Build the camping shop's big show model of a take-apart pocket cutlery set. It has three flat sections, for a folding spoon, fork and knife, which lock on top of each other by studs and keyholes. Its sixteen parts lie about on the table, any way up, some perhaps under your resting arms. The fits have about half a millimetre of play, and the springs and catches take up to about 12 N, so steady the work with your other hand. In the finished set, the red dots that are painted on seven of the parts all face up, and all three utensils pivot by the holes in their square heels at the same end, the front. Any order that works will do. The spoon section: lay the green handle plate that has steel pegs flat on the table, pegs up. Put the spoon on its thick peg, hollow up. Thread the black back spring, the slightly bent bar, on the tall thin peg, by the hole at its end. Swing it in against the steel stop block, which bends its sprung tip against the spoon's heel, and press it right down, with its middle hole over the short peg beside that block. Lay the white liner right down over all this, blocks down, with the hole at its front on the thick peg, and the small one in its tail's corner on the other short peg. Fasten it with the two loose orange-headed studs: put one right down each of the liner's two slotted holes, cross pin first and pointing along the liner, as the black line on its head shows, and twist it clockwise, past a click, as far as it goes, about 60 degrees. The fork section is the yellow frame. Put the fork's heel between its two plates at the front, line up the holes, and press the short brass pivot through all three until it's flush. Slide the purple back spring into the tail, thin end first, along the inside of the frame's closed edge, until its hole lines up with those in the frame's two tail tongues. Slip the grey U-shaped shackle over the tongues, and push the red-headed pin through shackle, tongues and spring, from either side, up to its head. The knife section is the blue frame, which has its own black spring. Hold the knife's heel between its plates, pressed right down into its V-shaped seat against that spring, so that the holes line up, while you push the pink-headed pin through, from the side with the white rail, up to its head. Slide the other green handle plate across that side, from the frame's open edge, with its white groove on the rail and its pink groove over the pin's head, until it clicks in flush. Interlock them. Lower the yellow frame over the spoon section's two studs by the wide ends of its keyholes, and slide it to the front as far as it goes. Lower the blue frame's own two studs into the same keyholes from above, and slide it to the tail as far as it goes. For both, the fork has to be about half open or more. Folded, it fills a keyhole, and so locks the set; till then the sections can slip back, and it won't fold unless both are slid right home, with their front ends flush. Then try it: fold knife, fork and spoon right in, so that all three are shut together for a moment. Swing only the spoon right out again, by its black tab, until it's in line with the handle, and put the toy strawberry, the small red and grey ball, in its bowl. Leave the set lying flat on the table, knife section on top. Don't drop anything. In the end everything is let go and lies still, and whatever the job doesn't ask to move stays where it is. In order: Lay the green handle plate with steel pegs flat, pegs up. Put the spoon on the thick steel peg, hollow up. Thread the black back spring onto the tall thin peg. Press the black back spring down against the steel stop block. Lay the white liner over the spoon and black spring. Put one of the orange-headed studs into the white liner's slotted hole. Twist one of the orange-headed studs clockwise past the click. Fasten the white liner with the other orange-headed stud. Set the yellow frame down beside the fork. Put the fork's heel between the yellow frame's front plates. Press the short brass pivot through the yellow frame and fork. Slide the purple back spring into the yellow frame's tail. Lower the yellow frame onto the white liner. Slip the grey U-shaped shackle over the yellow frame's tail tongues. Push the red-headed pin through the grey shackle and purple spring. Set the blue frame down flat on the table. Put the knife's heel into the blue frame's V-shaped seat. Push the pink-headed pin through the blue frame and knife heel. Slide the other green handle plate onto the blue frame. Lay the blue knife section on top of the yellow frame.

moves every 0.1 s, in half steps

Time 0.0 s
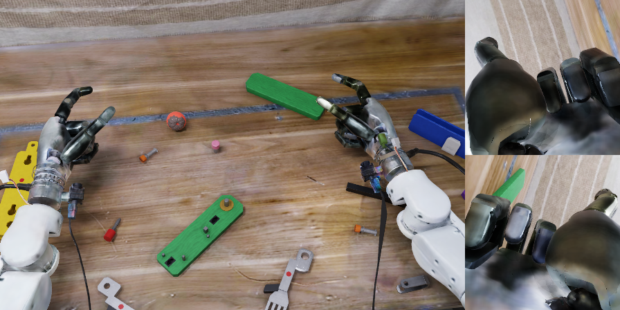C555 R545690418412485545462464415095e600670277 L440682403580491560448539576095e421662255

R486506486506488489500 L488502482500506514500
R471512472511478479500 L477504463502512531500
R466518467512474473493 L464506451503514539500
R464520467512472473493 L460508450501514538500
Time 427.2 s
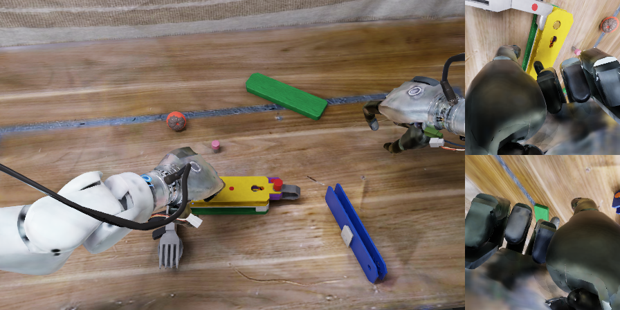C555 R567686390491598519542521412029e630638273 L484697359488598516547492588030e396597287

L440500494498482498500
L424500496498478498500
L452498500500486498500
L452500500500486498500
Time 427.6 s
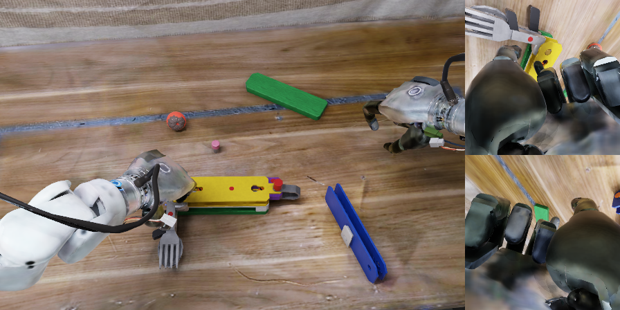C555 R567686390491598519542521412029e630638273 L473698359488598513537492593028e391597279

L440500498501482496500
L421502500501476496500
L450500499500484498500
L452500498500486498500
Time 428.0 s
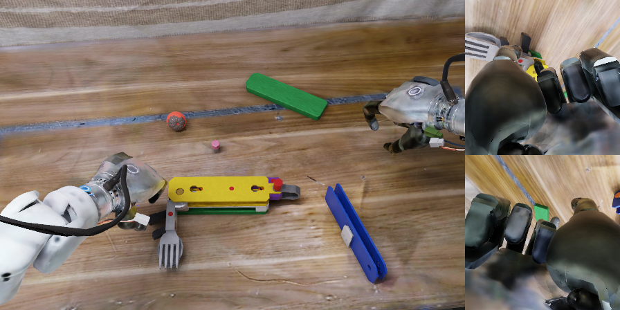C555 R567686390491598519542521412029e630638273 L461698358488599512525491597028e388598271

L442498498500484498500
L422502498500478498500
L452500500500486498500
L452500500501486496500
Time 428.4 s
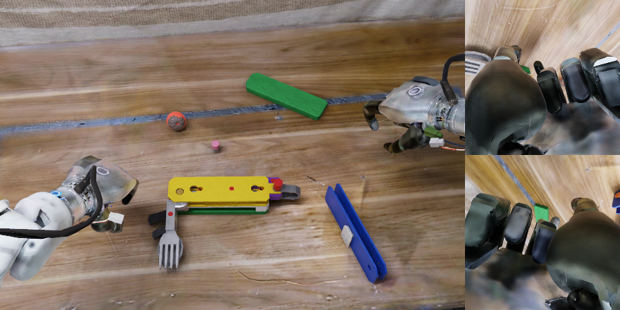C555 R567686390491598519542521412029e630638273 L450698358488599510514492599028e385598264

L439498500501482496500
L419502499500476498500
L447502501500484498500
L449500501500486498500
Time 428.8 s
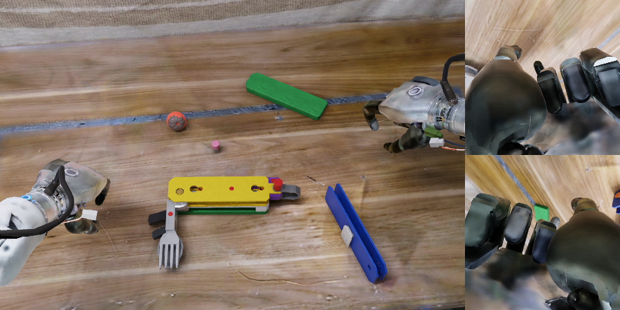C555 R567686390491598519542521412029e630638273 L439698357489599508502492600028e384598257

L437500502500482498500
L419500501500476498500
L445498503502486498500
L447498503502486498500
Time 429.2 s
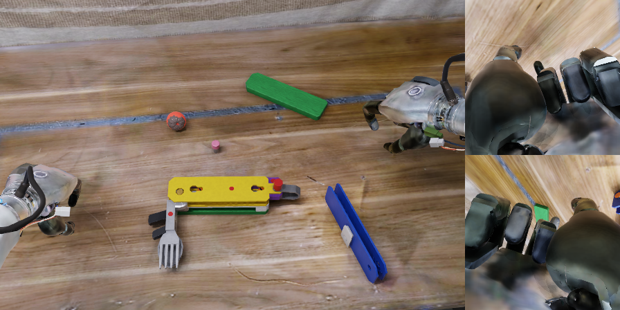C555 R567686390491598519542521412029e630638273 L428699357490599507490492599028e383598252

L437498502500482498500e500484486
L419500501500476498500
L445496505502486500500
L445494505502486500500
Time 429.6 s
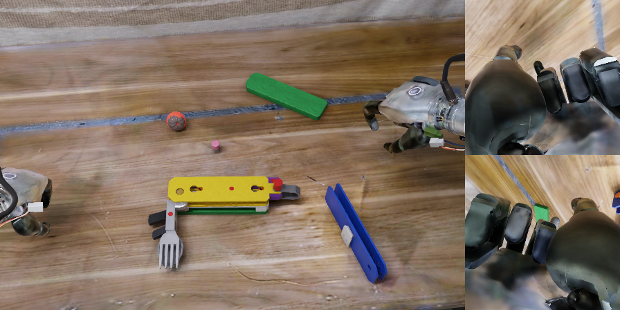C555 R567686390491598519542521412029e630638273 L416699356491599505478493597028e383595250

L437498502500482498500
L419500501500478500500
L447496507502486500500
L447498505502486500500
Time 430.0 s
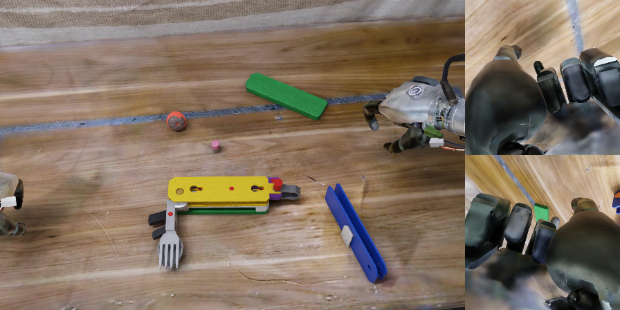C555 R567686390491598519542521412029e630638273 L405699356492600504466494594028e383593249

L437500502502482498500
L419504499500478498500
L445500503500486500500
L447498505502488500500
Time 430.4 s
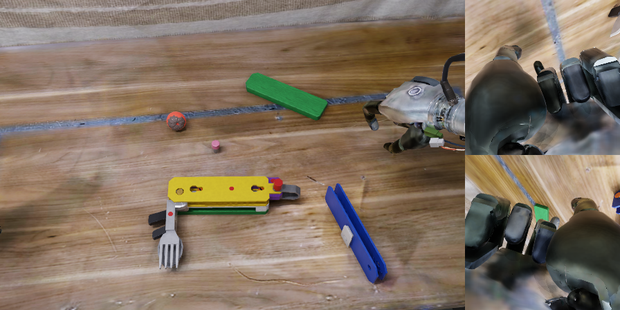C555 R567686390491598519542521412029e630638273 L393700355493600503455495589028e383592248

L437502504502484498500
L417504499500478500500
L445502501500486500500
L447500503500486500500
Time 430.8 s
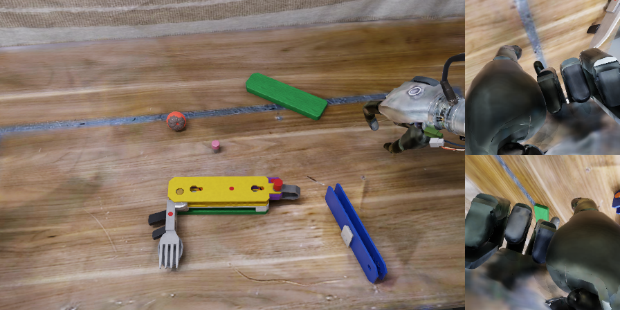C555 R567686390491598519542521412029e630638273 L382701355494600502445495583028e383592248

L437504502500482498500
L419506499500478500500
L447502501500486500500
L447504501500488500500
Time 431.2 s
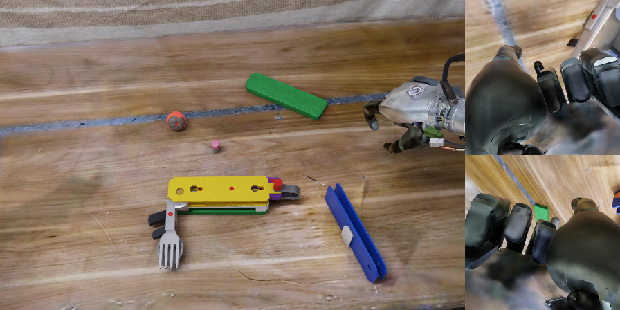C555 R567686390491598519542521412029e630638273 L371702355496600501435497576028e383592249

L437506502500484498500
L417508499500478500500
L447504501500486502500
L449506501500488502500
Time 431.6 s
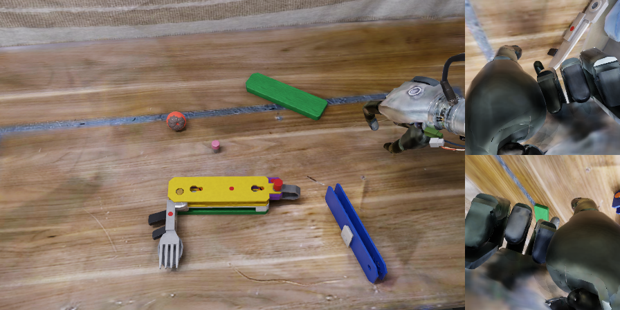C555 R567686390491598519542521412029e630638273 L359703354497600500427498568028e383591252

L439508502500484498500
L423508500500480500500
L447504501500488502500
L459504503500490500500
